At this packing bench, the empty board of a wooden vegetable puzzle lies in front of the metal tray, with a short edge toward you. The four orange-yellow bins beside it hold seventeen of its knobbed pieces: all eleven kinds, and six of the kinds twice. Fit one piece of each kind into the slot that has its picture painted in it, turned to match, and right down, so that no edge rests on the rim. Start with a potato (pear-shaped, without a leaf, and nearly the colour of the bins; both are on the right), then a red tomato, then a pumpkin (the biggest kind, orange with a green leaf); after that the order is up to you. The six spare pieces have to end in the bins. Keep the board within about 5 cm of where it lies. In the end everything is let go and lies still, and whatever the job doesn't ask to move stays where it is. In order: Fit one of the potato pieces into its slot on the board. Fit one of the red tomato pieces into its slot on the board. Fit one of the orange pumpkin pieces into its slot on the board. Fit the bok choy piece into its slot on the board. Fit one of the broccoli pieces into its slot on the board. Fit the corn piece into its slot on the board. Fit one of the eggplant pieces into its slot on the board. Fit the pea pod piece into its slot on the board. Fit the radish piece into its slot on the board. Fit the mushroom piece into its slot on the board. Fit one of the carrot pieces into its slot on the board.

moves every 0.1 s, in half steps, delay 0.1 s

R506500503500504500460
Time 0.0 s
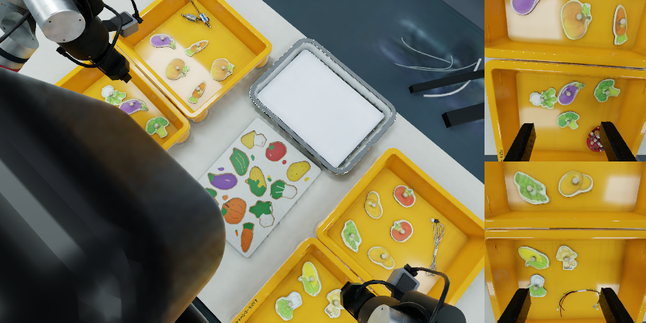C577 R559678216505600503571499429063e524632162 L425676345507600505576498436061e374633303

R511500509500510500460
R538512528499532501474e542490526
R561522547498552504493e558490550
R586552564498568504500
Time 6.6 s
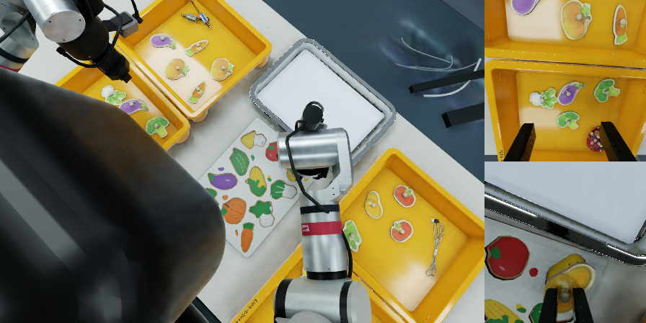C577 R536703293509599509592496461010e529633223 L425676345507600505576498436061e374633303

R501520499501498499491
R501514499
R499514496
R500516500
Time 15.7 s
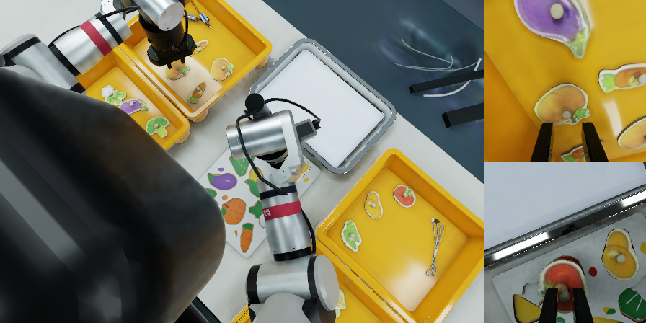C577 R522702305520597516538508408010e519635231 L453705366500600500591500541025e409634320

hold
hold
R497508500 L500508500
R499514499 L500514500501498499500
R500518497 L499516499
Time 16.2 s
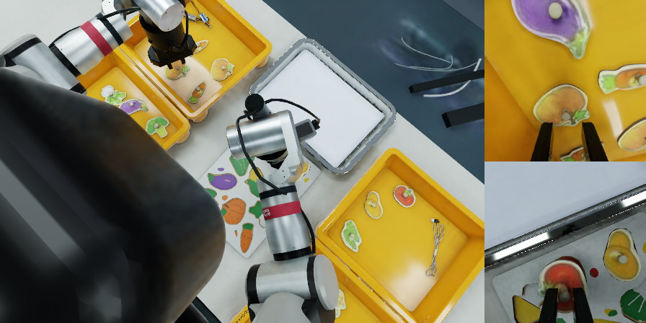C577 R522703305520597517538508408010e519635231 L453706366500600500591500541025e409634320

R501520499500502497491 L496518498
R499516499e513492505 L496514498
R499514499e517488503 L497512497
R506514500 L499514499
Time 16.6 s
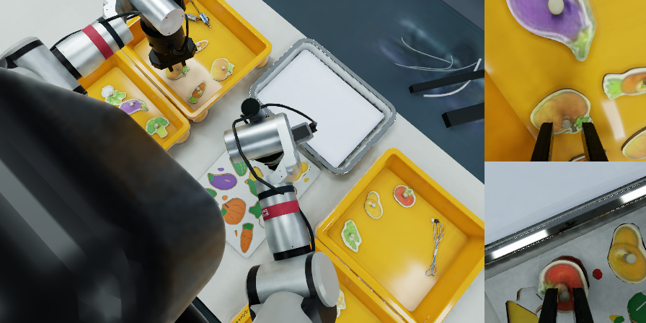C577 R521707305521596517537508408010e519635231 L453709366501600500591499542025e410635319

R503514497 L499512499
R500510497 L500508500
R499508496 L501504501500500500476
R497506494e513494499 L500502500500500500476
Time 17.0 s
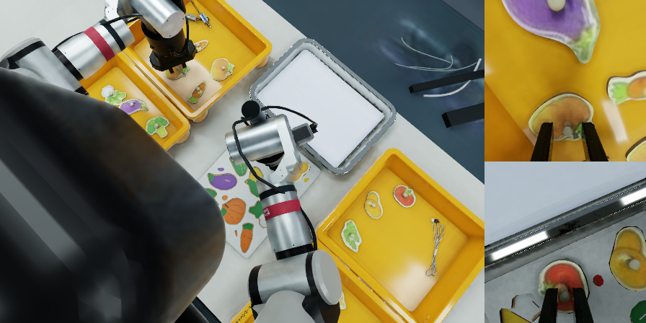C577 R522709305521596517537508408010e519634232 L453711366501600500591499542018e410635319

R496504496499500501491e516490502 L500500500500500500488
R501498499 L500500500500500500491
R501500499494500503491 L500496500500500500491
R500502497491500505491 L500492500500500500491
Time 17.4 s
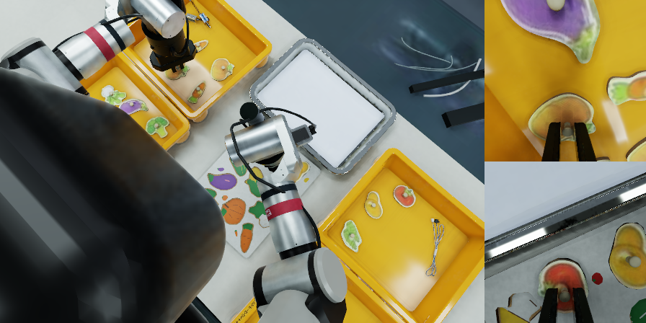C577 R521710304520597515538507408010e521633232 L453711366501600500591499542010e410635319

R500502500491500505491 L500484500
R499504499491500505491 L497482500
R499504499491500505491e502480523 L497480503
R500502500491500505491e504478524 L496480501
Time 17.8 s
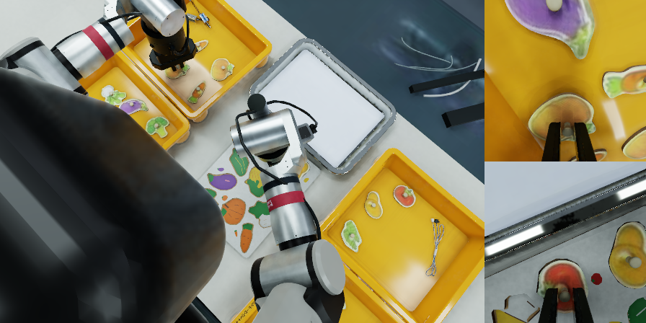C577 R521710304516598509538503407010e520631236 L453709366500600500591499541010e410635319

R504500502 L497486503
L497496503
hold
hold
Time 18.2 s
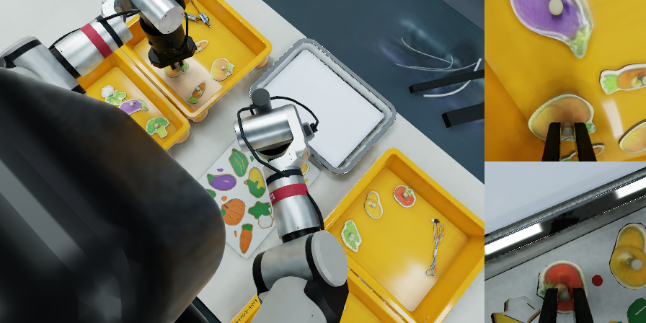C577 R521710304515599506537500407010e520629238 L453707366501600500591499541010e409634319

R500502500500500500514 L500480494500504500491
R500502500500500500514 L503462489499510501491
R500488497500500500510 L514442465500532503491
R500476494 L523430443501552501491
R503456477 L535450415501574501491
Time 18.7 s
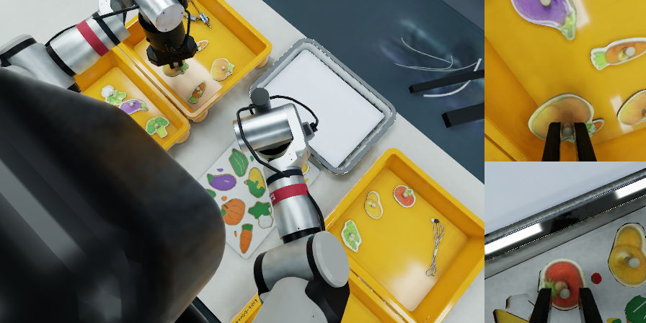C577 R521709303515599506538500407022e522629237 L455698360499600500597501526010e406634320

R504442460499500501500e553494463 L536472399500588503491e480486511
R506442434498498504500e564496439 L540490388498592504491e488484517
R509446411 L537498393503594506491
R510468391498498504500 L544500389501596504491
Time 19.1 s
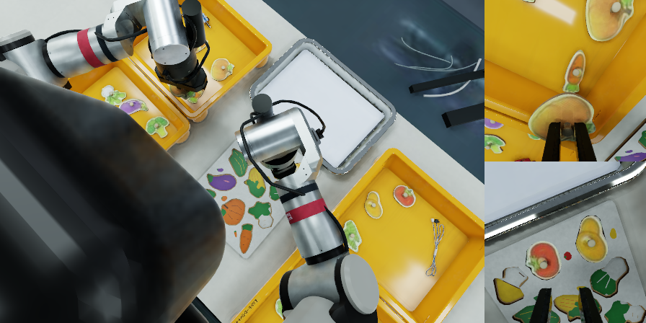C577 R522697293513599506538500408022e532628228 L463692339497600501593503463010e404632321

R509484384497496506500 L544498389503594503491
R509496379497498506500 L545500388503594503491e543488517
R509500381497498506500 L544504386503594503491e555484517
R510502380497498506500 L542506394504596502491
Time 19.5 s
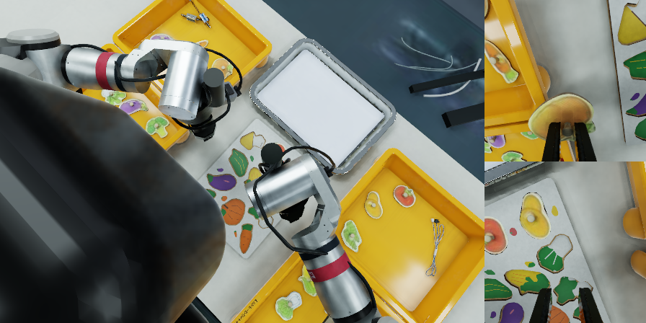C577 R524694269509599505541500409022e541628207 L472693316496600505546506411010e411632322

R510502380497498506500e531466393 L545510388503594500491
R509502379497498506500e525456393 L545514385504594499491
R509500379496498504500 L547516387504594499491e584494484
R509500379496498504500 L547518387503594500491e588490480
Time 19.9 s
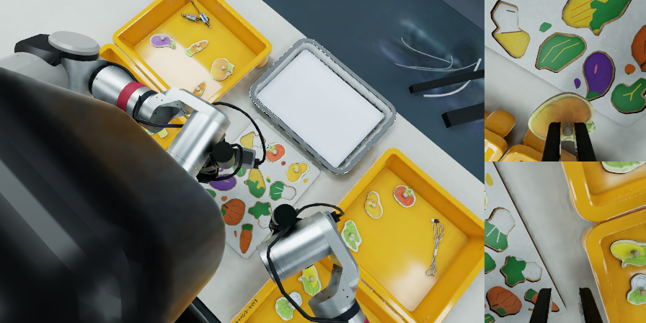C577 R525694245505600503542501409022e547621184 L481696293501600509477509403010e425632319

R510500380497498506500 L545520391504594499491
R510508383496498504500 L538520403503580497491
R510516388496498504500 L532520417503568497491
R506536411 L521518450501542499491
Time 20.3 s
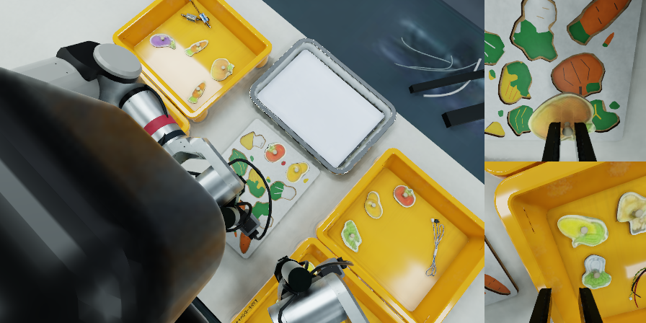C577 R527695221501600502544501410022e548608165 L490700271508599508424511436010e440632314

R506552431496498501500e478490460 L512514472500522500491
R501546458e479512478 L504510493500508500491
R500536480 L502506496
R502518496 Le508492503
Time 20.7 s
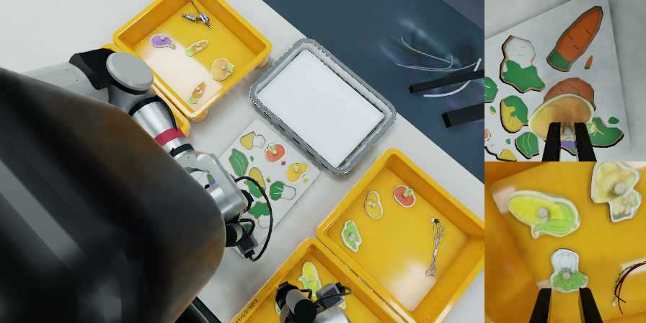C577 R528704210500600500545500411022e545604158 L492702266510599507415512449010e445631310

R500506497 Le508492503
hold
hold
hold
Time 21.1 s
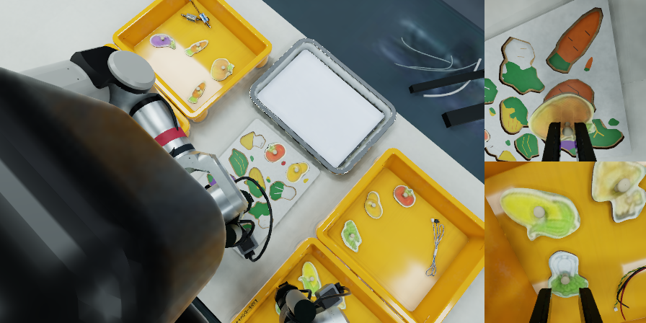C577 R528705209500600500545500411022e544606158 L492702266510599507415512449010e445631311

R501508499 L497508500
R500514500 L499514499
R499516499 L497518497
R499516501 L500518494501500499491
R500512500 L500514494
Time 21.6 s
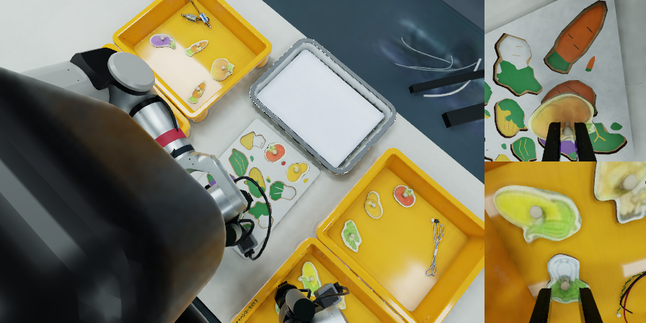C577 R528708209500600500545500411022e544607158 L492705266510599507415512448010e445631310

R500512500 L499514493
R500514500 L499516496
R500512500 L499514496
R500508500 L499510496
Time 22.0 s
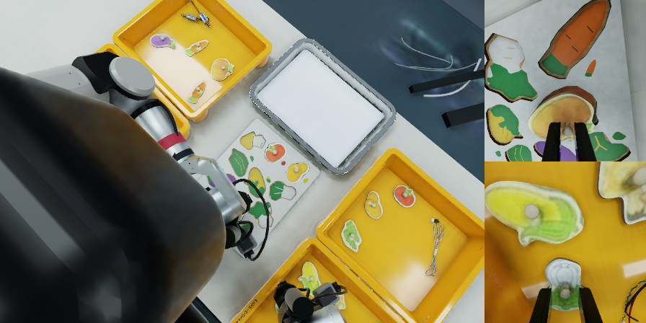C577 R528711209500600500545500411022e543609158 L492708266510599508415513448010e445632309

R501504501503500500478 L497506494
R499502501503500500478 L497502494
R500500497500500500491 L496502493499500501491
R501500499499500499491 L495504491497500503491
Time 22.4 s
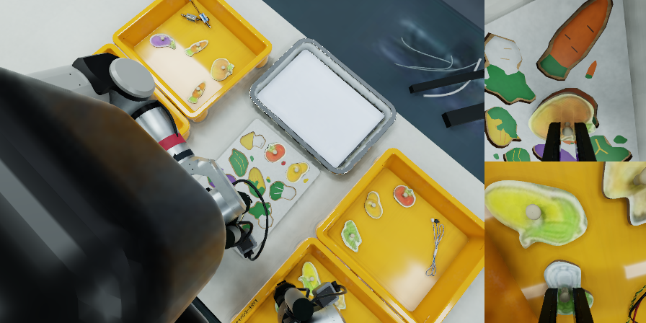C577 R528711209500600501545501411010e543610158 L492709266510599508415513448010e444633309

R501496499499500499491 L495504491496500507491
R501492499 L497502494494502508491
R500486500 L500502497493500507491
R500484500 L501504499493500507491
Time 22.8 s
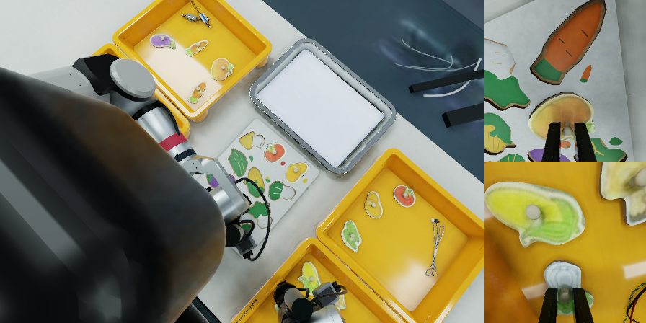C577 R528710209501600500546500411010e543609158 L491710265505600505415507448010e445633308

R499482499 L501504499494500508491
R500480497 L501502499494500508491
R500488500
hold
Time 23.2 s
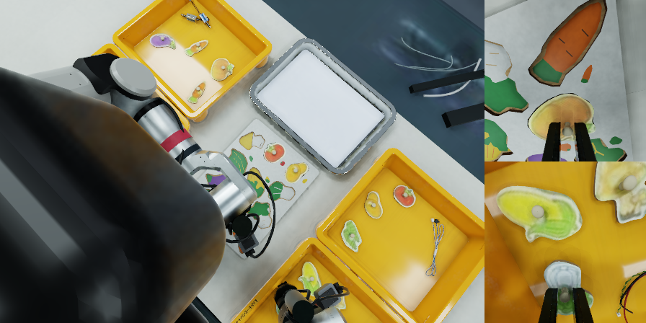C577 R528707209501600500546500411010e544607158 L491711265500600500415500448010e446632308

hold
hold
R500484503501502501491 L501500499499500499514
R500468506 L501500499499500499514
R502446528500510500491 L497484503500498500511
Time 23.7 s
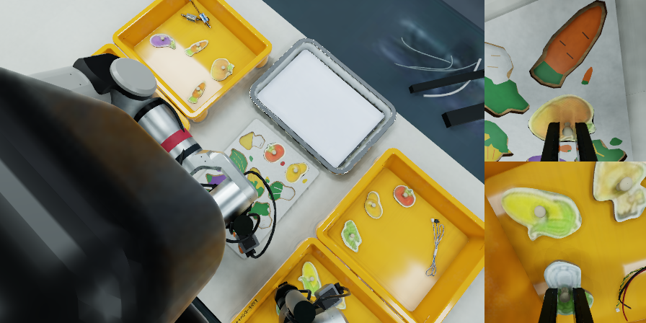C577 R528705210500600501545501411010e545606158 L491711264500600500415500448015e446632309

R499432551501518501491 L494468506
R501444591507528502491 L478444529500484500500
R500464610507538502491 L461428551500472500500
R498484629507542502491 L437438579500460500500
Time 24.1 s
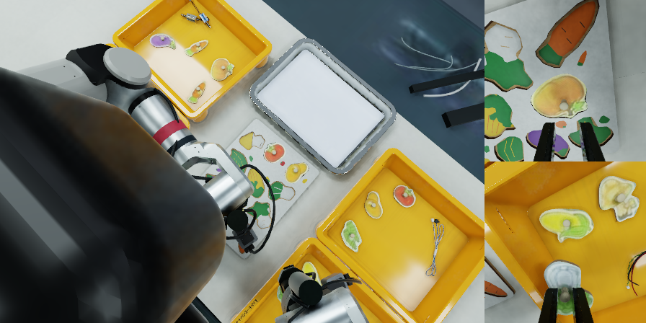C577 R527693222499600502528502404010e547608164 L488702268500600500419500441021e442630314

R500496633507542502491e481598590 L420450593499450499500
R497504636507544502491e472590598 L408476607500444500500
R497508636508546500491 L408492607500444500500
R498516632508542500491 L405500607501442501500
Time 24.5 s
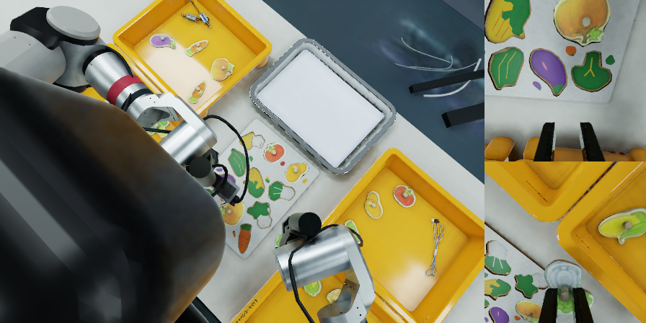C577 R527693249500600507495507400010e543625182 L471694288500600500447500415021e421624328

R497524627507542502491 L405500607501442501500
R496528606506536500491 L407502605500444500500
R496528586504528499491 L407502605500444500500
R497526552501518499491 L420524590501452501500
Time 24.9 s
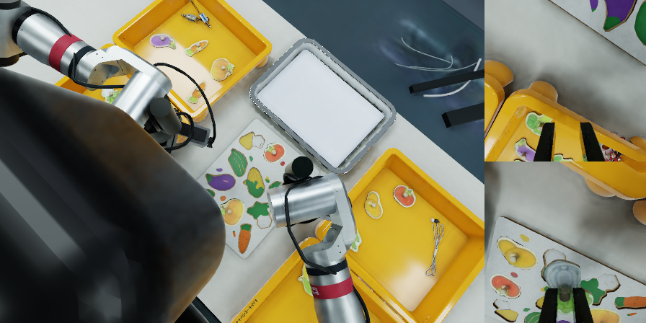C577 R527698273502599511467512406010e537634202 L453695310501600500486500401021e397613333

R499522528501508499491 L434548576501460501500e441482484
R501518510 L458552543500476500500e465510481
R500512503 L475546523501488501500
R500506500 L494524506
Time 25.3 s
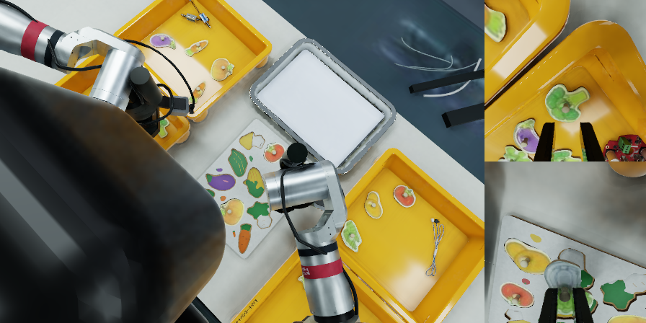C577 R526702279503599512461513409010e534636207 L441703323500600500510500401021e385608332

L500506500
hold
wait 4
R499508499 L500508500
R497514497 L500516500
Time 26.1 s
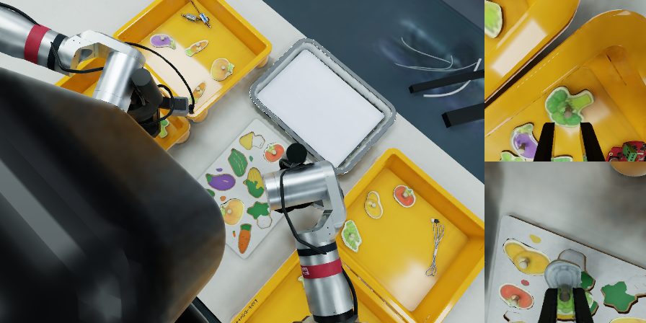C577 R526703279504599512461513409010e533636207 L441705323500600500511500401021e385610331

R496518496499502501491 L497518497
R497518497 L497518497
R497514497 L497514497
R497514497 L499512499
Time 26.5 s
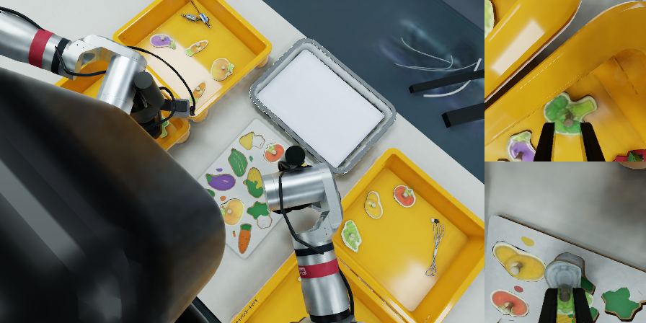C577 R526706278503599512460512409010e532637207 L441708323500600501511501401021e386612330

R497514500 L499514499
R499512499 L499514499
R499510499 L497510497
R500508497 L499506499499500499479
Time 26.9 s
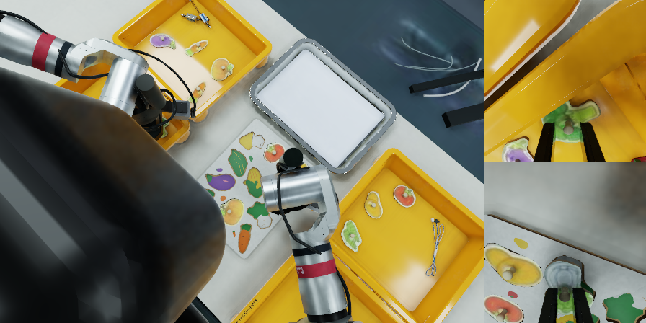C577 R525709278503599512460512409010e531637207 L441711323500600501511501401021e386613330

R499504496 L499504499497500500479
R500502494 L497502500499500501490
R499500496497500500491 L497500500500500500491
R500500497493500501491 L497498500500500500491
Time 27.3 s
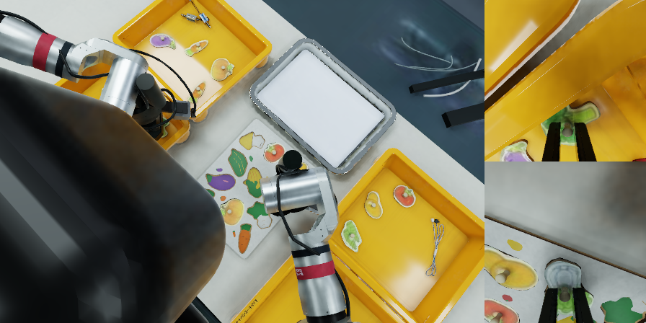C577 R525710277503599511460512409010e531638207 L441711323500600500511500401010e386613330

R500502500491500503491 L497494500500500500491
R500502500491500503491 L499486499
R500502500489502503491 L499482499
R500502500489500503491 L499480501
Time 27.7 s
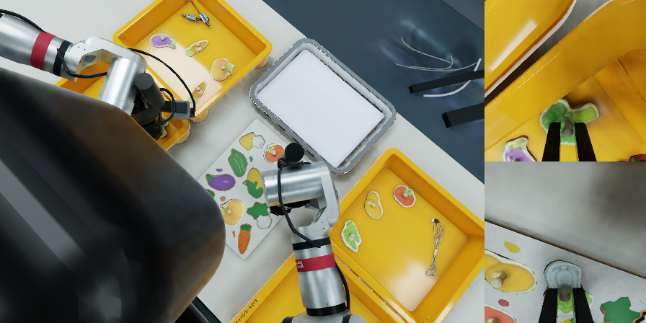C577 R525710277502600505460505409010e531637210 L441710323500600500511500401010e386612330

R500502500491500503491 L499480501
L501486501
L501494501
hold
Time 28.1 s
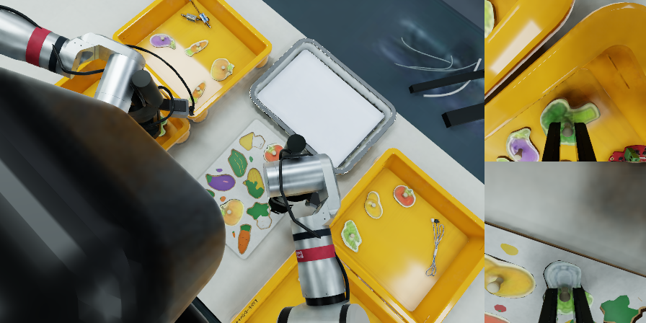C577 R525711277501600500460501408010e530636213 L441707323500600500511500401010e385610331

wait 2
R500500500500500500514 L500478500
R500500500500500500514 L500460500
R500486497500500500510 L512440486500498500491
R502472496 L522428471500496500491
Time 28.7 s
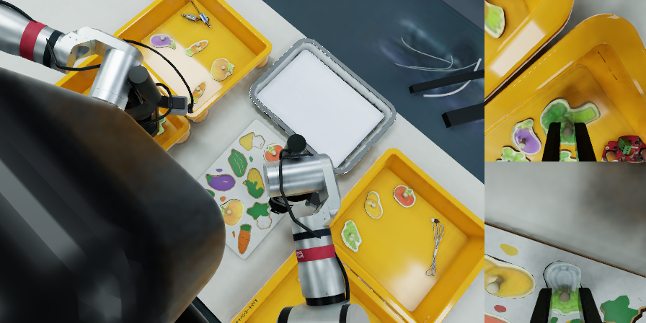C577 R525710277500600500460500408021e531636213 L441701322500600499512499401010e385608332

R511450473500498500500 L545448437496492496491
R517434451500496500500 L562474411496488496491
R529438417501494499500 L576492386492488494491
R534446396501492499500 L582498378492488494491
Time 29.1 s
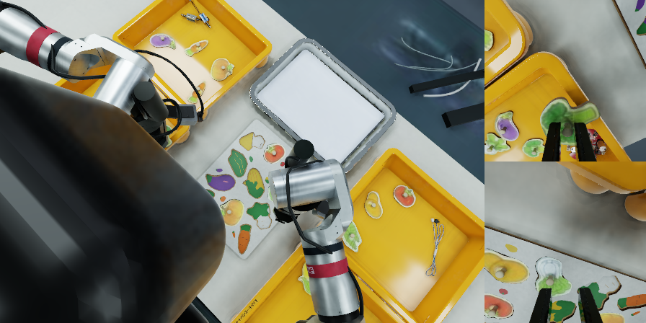C577 R528700269500600500462500408022e536634205 L450692308501600498520497402010e391614331

R540472379500490500500 L581508376492486494491e582604444
R540488376500490500500e533446375 L582516375492486494491e584598431
R539504372499492499500e521438377 L569528390493488496491
R540510376499490499500 L563532404494490494491
